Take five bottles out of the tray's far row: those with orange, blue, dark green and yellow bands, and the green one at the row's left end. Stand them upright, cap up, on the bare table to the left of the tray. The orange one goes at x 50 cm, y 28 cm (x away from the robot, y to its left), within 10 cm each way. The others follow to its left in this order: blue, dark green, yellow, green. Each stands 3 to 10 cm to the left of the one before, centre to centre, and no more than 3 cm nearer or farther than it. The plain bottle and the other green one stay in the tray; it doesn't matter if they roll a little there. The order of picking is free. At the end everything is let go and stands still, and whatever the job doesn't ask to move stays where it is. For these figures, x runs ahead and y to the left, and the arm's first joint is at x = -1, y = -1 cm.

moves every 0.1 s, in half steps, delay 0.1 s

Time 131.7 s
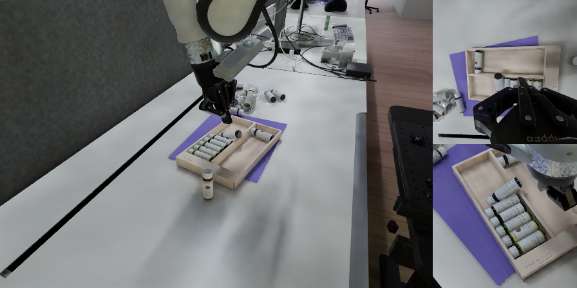C534 R507592414528596509444524421000e587464386

hold
hold
R508504505496500499500
R516510508492500497500
R535526516482502495500
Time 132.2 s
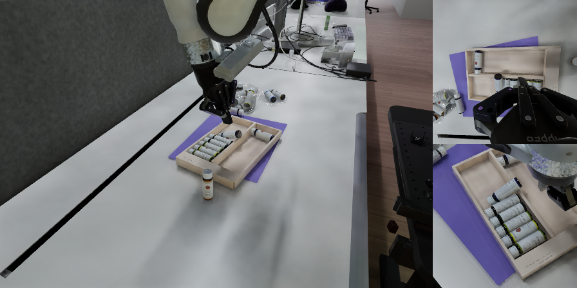C534 R508593415529595507444523420000e587465388

R547536519476504494500
R555556526468504491500
R554566528464504489500
R532564521469504489500
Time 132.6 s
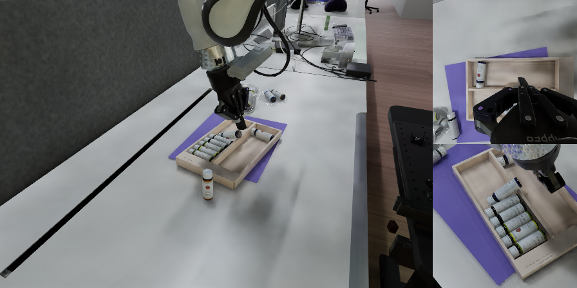C534 R520603420535593486443510418000e586468396

R513556516476502494500
R499532502485502497500
R497520498491502496500
R489508502
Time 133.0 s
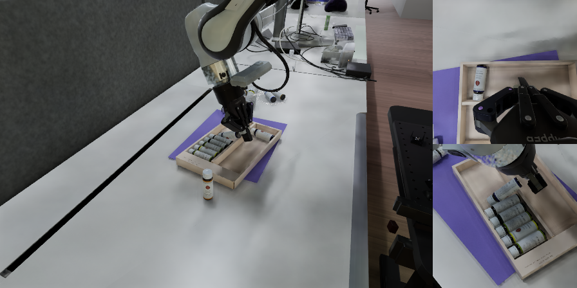C534 R522612423538589475442502419000e582477403

R485504505
R486502507
R490500508
R492500509
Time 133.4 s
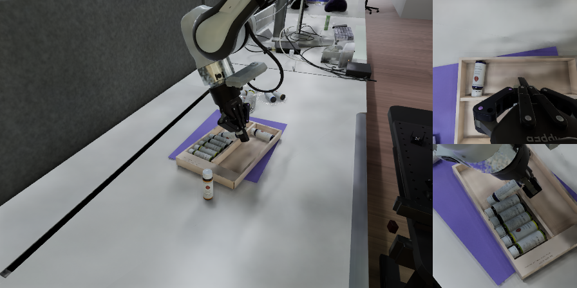C534 R519612424539589474442502419000e581480404

R493502510
R493500510
R493500507
R495500504
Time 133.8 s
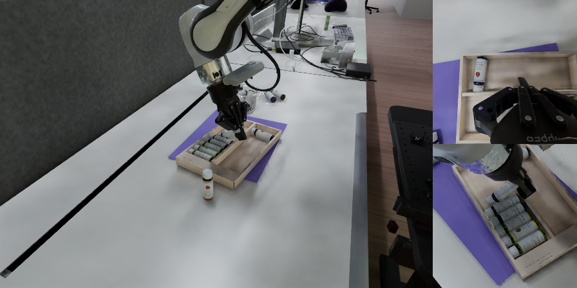C534 R518612426539588474441502419000e581481405

hold
hold
hold
R506494483
R510488466
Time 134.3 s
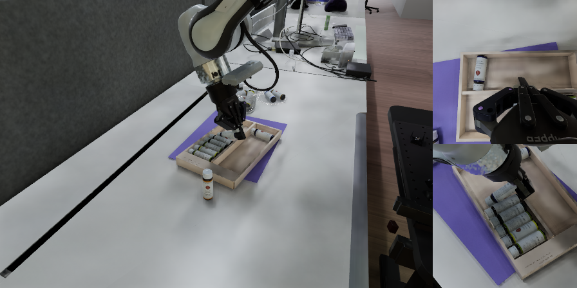C534 R518612426539588474442502419000e581481405

R511478469
R505474489498500499500
R503474507493500496529
R501472510493500493529
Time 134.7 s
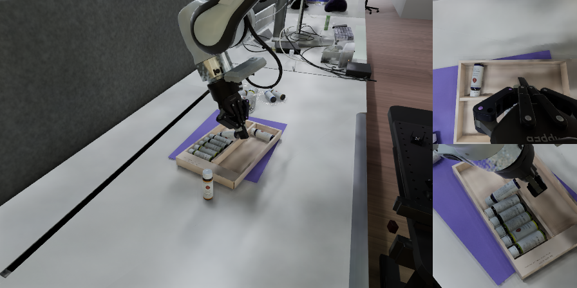C534 R520607422541587473442502418003e582478403

R487476513494502491526
R477482516494500491516
R471496522494500491506
R472502525493500493500
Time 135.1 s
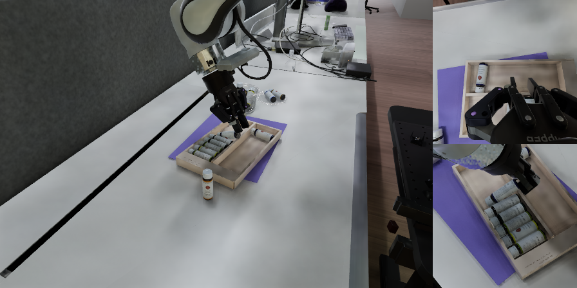C534 R516604426545584469442501419029e580484406

R476504518494500494500
R481504511496500495500
R491502503
R496502499
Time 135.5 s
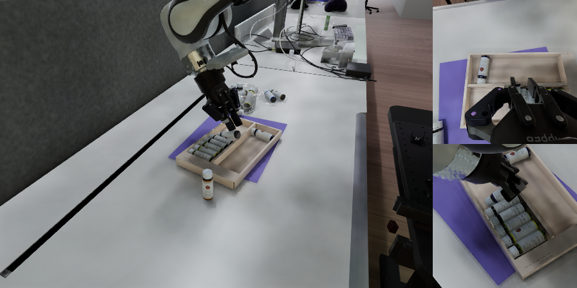C534 R513605429548581467442501419029e577494409

hold
hold
R500504500499504502500
R501510503497506501500
R505520508496510502500
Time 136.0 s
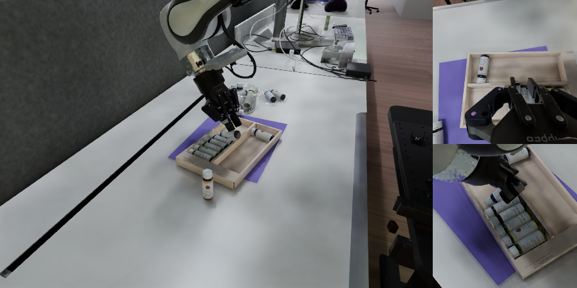C534 R513605429548581465440501420029e577495410

R504526512499512502500
R500528507499508502500
R498526499
R496524495
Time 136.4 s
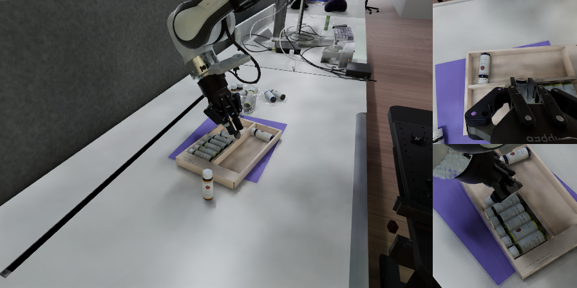C534 R514610431545581462436500423029e578497412

R498522499
R497514501
R497510501
R497506501502500501471
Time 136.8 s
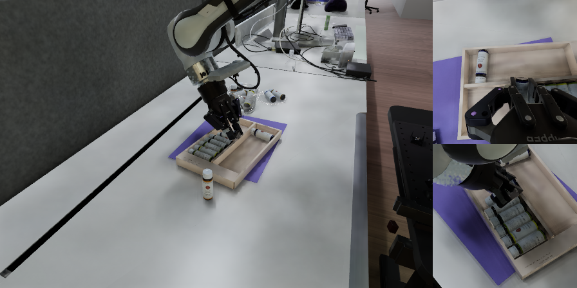C534 R514614431545581462436500423029e577499412

R498502499500500500471
R498500499500500500474
R500500500500500500476
R500500500500500500476
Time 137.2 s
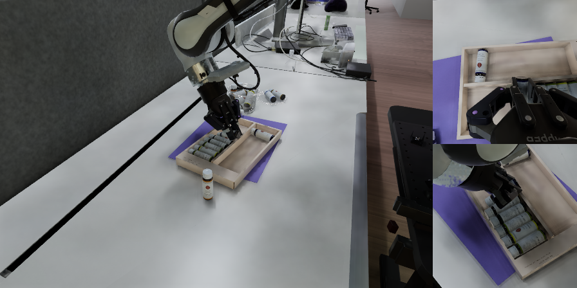C534 R514614431545581462436500423024e577499412

R500502500500500500476
R499498502502500504490
R498492506506498506490
R498492513510494511490
R500494519511490512490
R504502519510490514490
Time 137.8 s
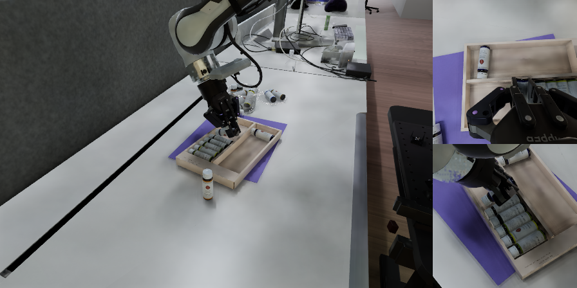C534 R513613433541586469439500421024e578493410

R511502517510490514490
R511504512510492514490
R512504508510494514490
R507512504510498514490
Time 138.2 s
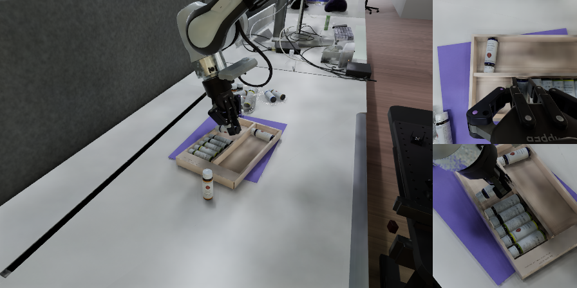C534 R514613436534591477444500417024e580485408

R507518504510500514490
R504520501510500514490
R504520498509498515490
R504514498507500512490
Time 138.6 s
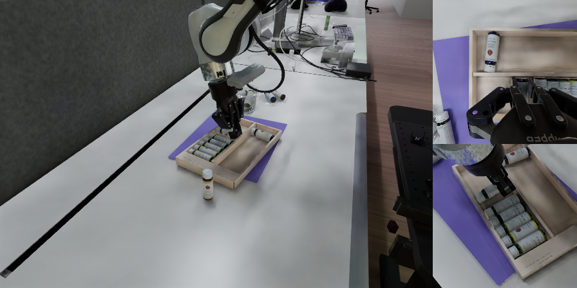C534 R514617437524596483444500417024e582480406

R504512498505500508490
R501506498
R499504497502500504490
R500500500502500501514
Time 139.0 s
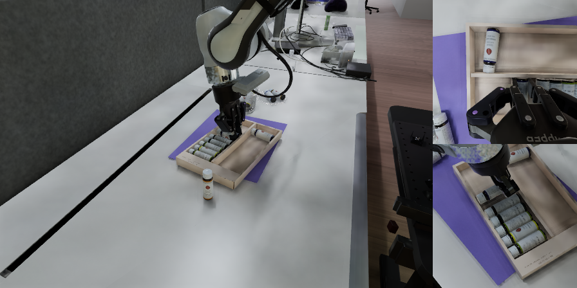C534 R515619436521597486444500417024e583478406

R501500498500500500505
R501498498500500500505
hold
hold
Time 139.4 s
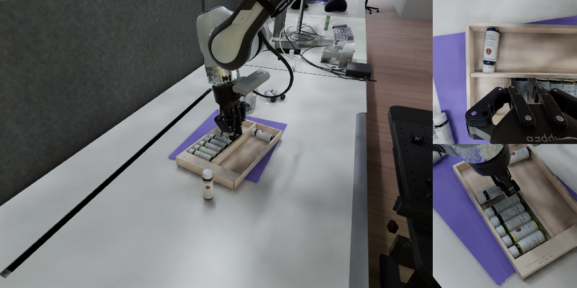C534 R515619436521597486444500417028e583478405

hold
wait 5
R495496504496500495500
R490492508492500490500
R479490515485500479500
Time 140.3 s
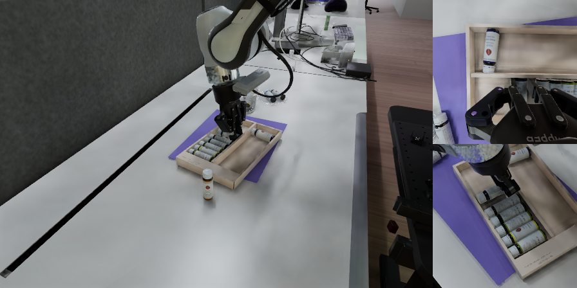C534 R514618437524596484444500417028e581482407

R471492519481500474500
R471496519481500471500
R474496519481500474500
R482498512489500483500
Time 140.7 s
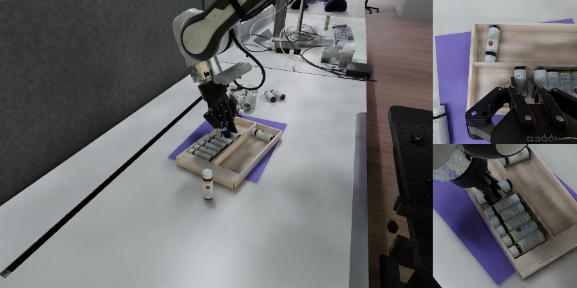C534 R510617439541587472444500417028e577498411

R487498508494500491500
R495498504
R501496503
R502500504
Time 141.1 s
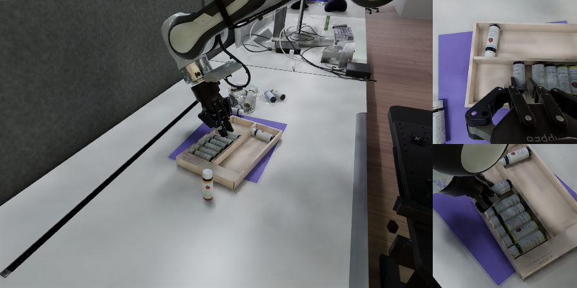C534 R508617440544585470444500417028e576510413

hold
hold
hold
hold
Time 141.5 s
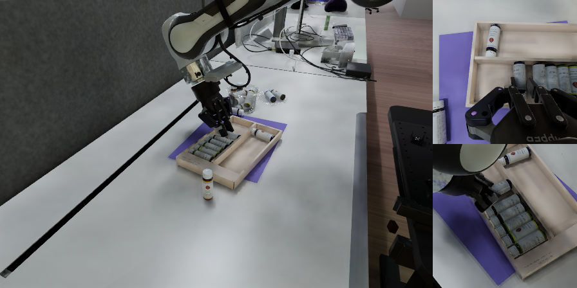C534 R508617441544585470444500417028e576510414

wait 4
R503506499
R505514496
R504518498
R501514498
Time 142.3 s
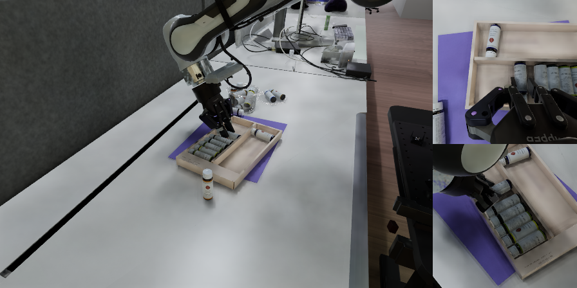C534 R509619440544585470444500417028e576510414

R499506502502500501472
R497500501502500501471
R500500500500500500475
R500500500500500500476
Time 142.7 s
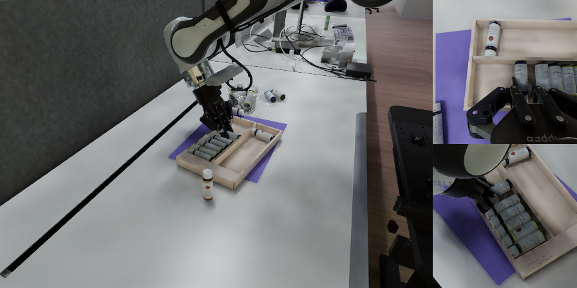C534 R509619440544585470444500417023e576509414

R500500500500500500477
R500500500500500500477
hold
R500492500
R499482502
R499456502
R500438500
R496424481509502504490
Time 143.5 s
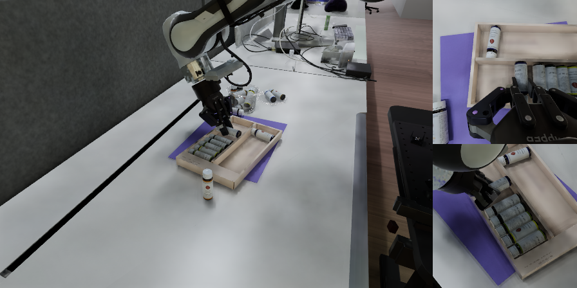C534 R508612441543585470444500417023e577502411

R493422462520502510490
R491436432531502515490
R493450419536502518490
R490468417539500521490
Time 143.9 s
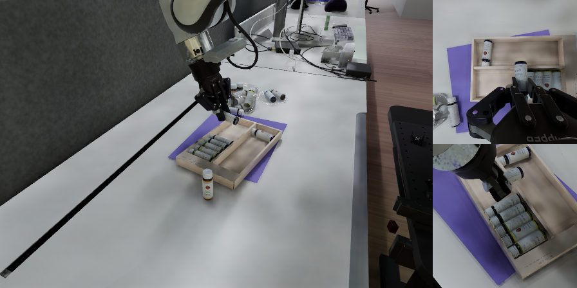C534 R505598429534593486442509419023e581480401

R490470417541500522490
R488468416541498524490
R488472416542496527490
R488476416540496531490
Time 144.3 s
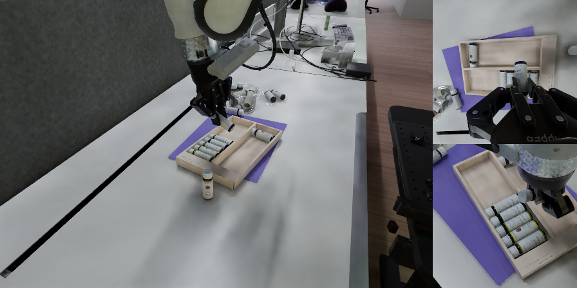C534 R501591411517597515440522423023e589463383

R488478416538496534490
R485480416535494537490
R486482415534494539490
R483488413528496542490
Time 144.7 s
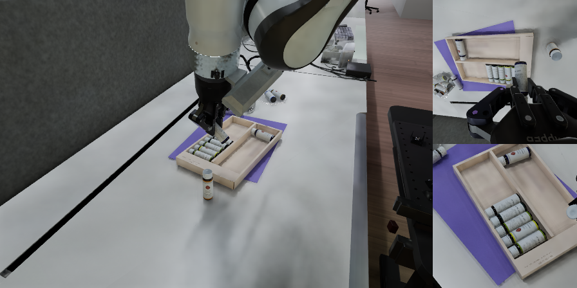C534 R497587393491592539437525426023e597456366

R482492414527496544490
R480502418523496546490
R476512415522498547490
R476540427518498545490
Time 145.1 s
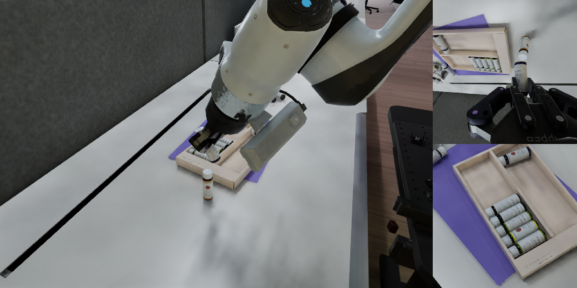C534 R493587374463577552432516428023e602460348

R475560443517500544490
R478578476513500539490
R481580497510500535490
R486566510508500524490
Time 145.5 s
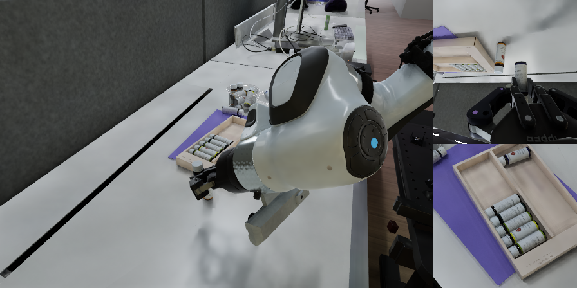C534 R490601367445558560429503430023e602477327

R490554508506500516490
R494530506502500508490
R496518507
R496506502
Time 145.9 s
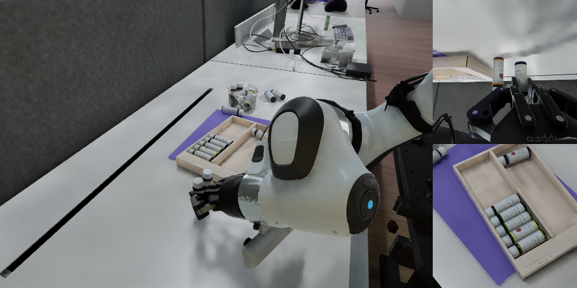C534 R489610368441552561428500430023e602490319

R497500501e505510492
Re505510492
hold
hold
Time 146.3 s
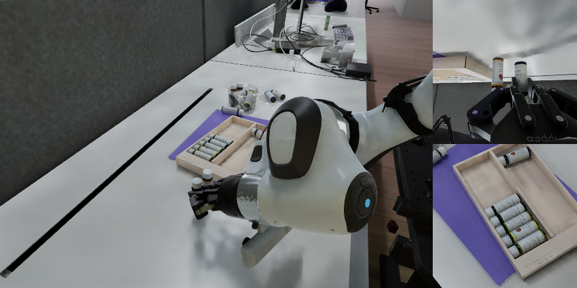C534 R489610368440552561429500430023e603492318

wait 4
R501510498
R501518498
R500520500
R497514501
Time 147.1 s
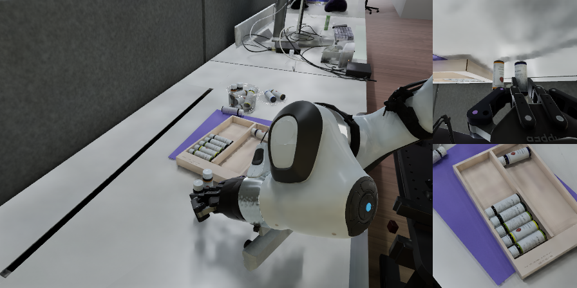C534 R489612368440552561429500430023e603493318

R496506499498500499514
R498502499498500499513e508516488
R498502499500500500513e508516488
R501502498502500501506
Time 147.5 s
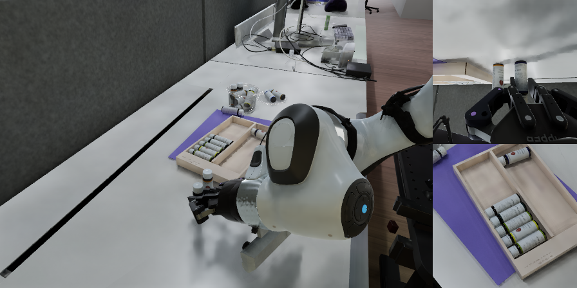C534 R489612369441553561428500430037e602494317

hold
R496498502
hold
hold
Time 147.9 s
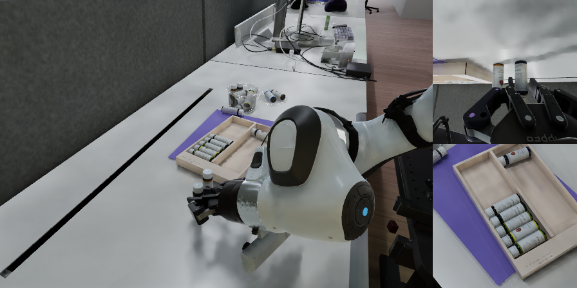C534 R489613369441553561428500430036e603495317

hold
hold
hold
hold
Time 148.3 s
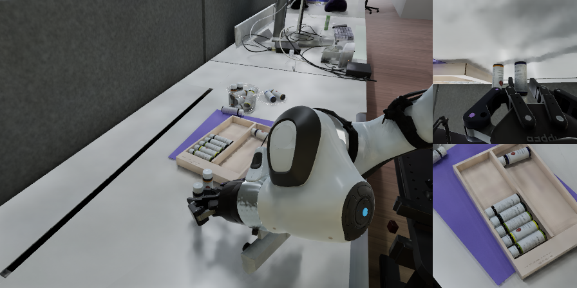C534 R489613368441552561428500430036e603495316

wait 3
R505494496
R507490493
R513474487
R514460485499500497500
R513440492495500485500
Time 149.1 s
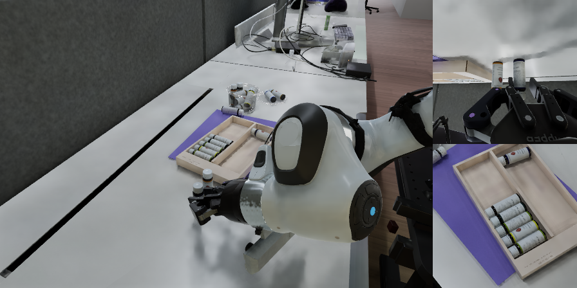C534 R490609366440553561429500430036e604489319

R511430498491498473500e490386567
R509430520486500462500
R510440535487500458500
R514464552486500455500
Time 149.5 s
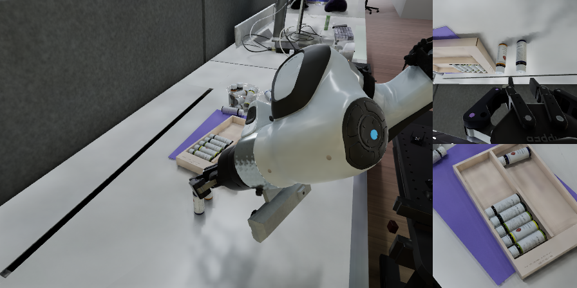C534 R492595369454569556431511429036e602470333

R512478558485500457500
R511496567481504456480
R510500566478504457480
R506504564475504458484
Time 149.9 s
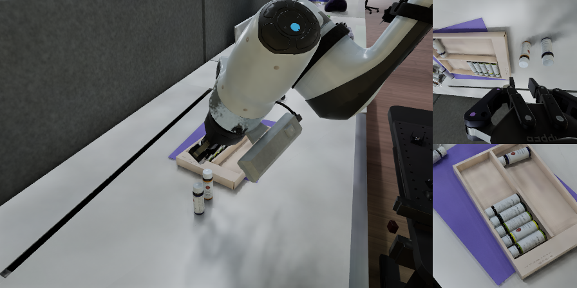C534 R495592383479586546435523428022e596460356

R506506564474504459494
R505512563470504462500
R502512563468506465500
R502514563463504469500
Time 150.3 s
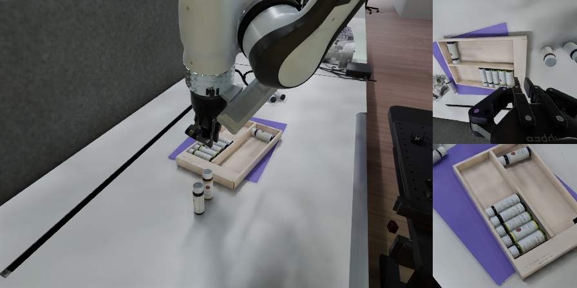C534 R497595398505596528439525425016e590462373

R500514562462504470500
R500516562460502474500
R499518564459502476500
R498520561459500478500
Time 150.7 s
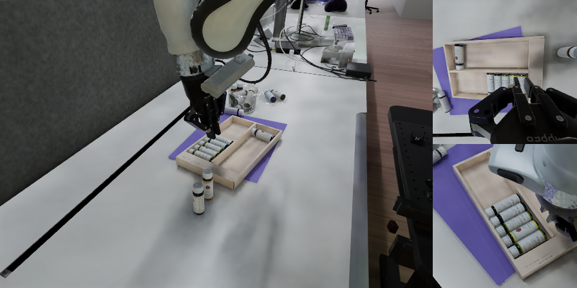C534 R499599411525597501441516421016e582473389

R498520561461498479500
R497524556468498484500
R498526554471498486500
R498524539480498490500
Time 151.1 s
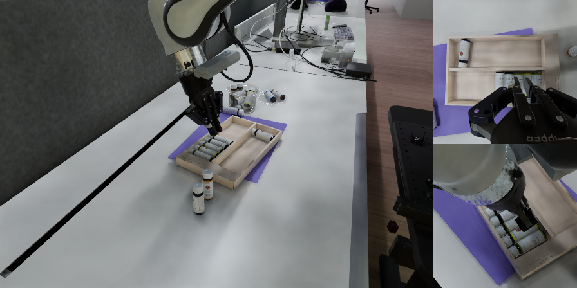C534 R500606423537590478443503418016e577489403

R496522528485498493500
R495514511495498497500
R497508505
R498498503
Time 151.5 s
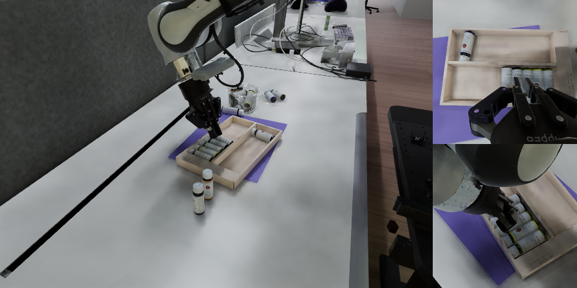C534 R500611427540587473444500417016e575502408

R498494503
R498494503
R499496504
R501496503
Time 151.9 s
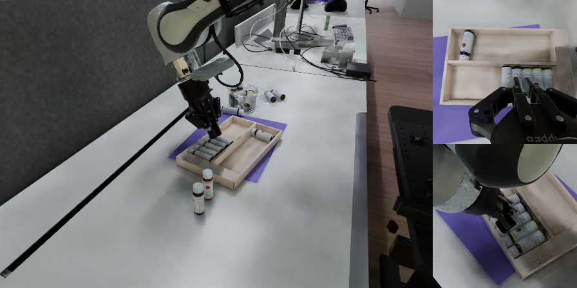C534 R499610427540588473444500417016e575502408

hold
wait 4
R507512497
R514524493
R512528493
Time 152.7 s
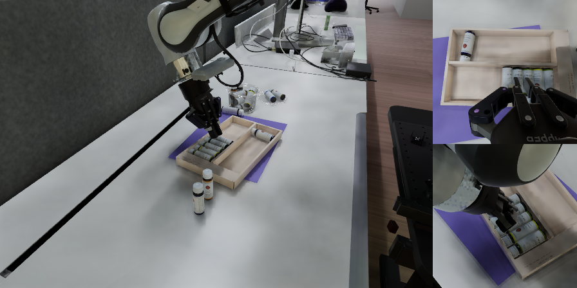C534 R501612426540587473444500417016e575502408

R507522497
R500512500
R499512502
R499512504
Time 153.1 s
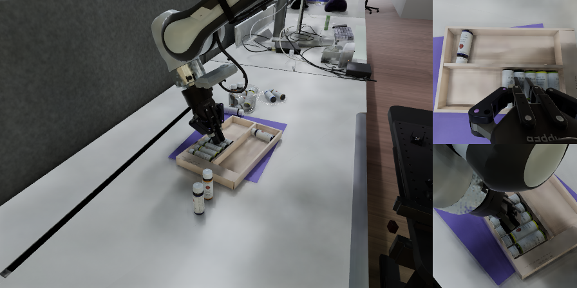C534 R502615426540587473444500417016e575501408

R501512506
R505510510499500502505
R510510518500500500505
R516508527500500500508
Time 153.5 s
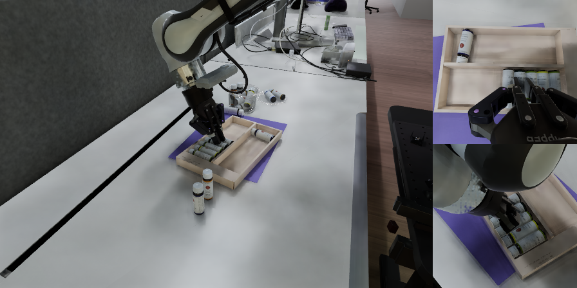C534 R503615427540587472444500417022e575501408

R518510528502500501505
R515508521502500501508
R511502517
R505492508
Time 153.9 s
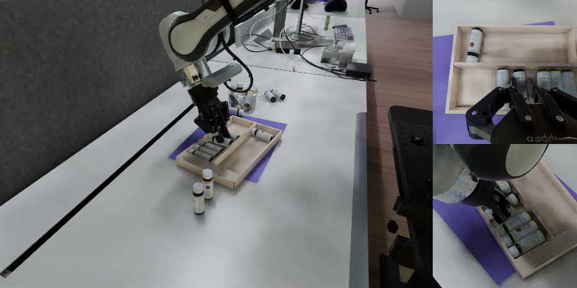C534 R506616432540587473443500418029e576500410

R499486502
R482488495
R466492494
R473502497
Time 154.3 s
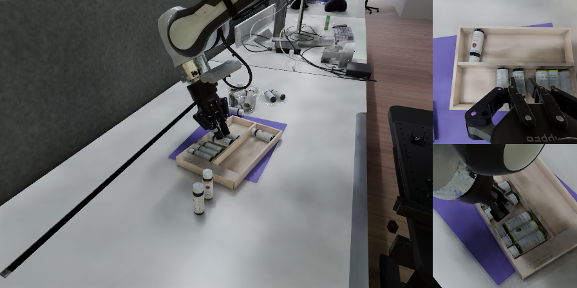C534 R503613431540588473443500417029e576501410

R490504501
hold
hold
hold
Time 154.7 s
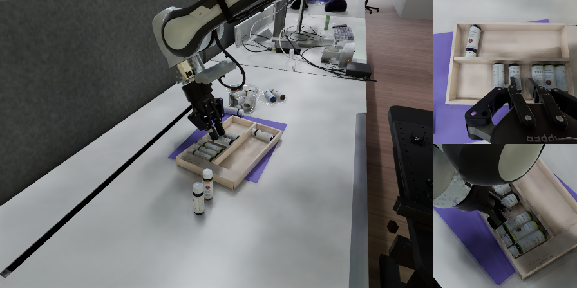C534 R501614431540587473443500418029e575505410

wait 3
R503500507500496500500
R504500512500492500500
R503510509
R501520503
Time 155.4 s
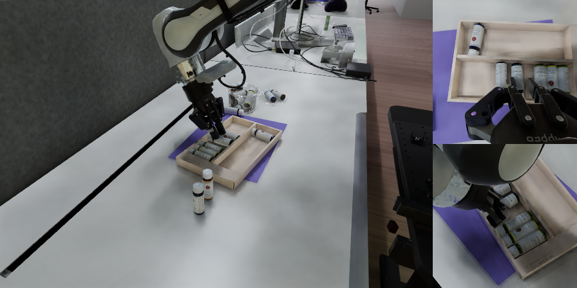C534 R502614433541588474446500416029e575506410

R500528500
R497526501
R497518501
R499512502
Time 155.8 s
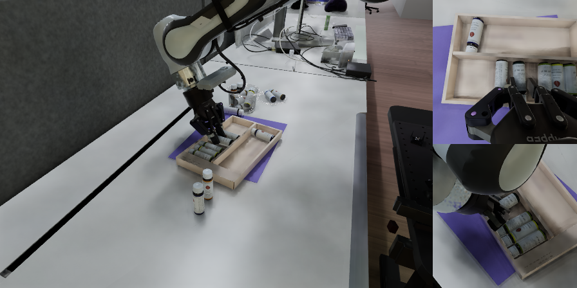C534 R502619433541587474446500416029e575509410

R499506502500500500470
R499500502500500500470
R499500502500500500473
R500500500500500500476
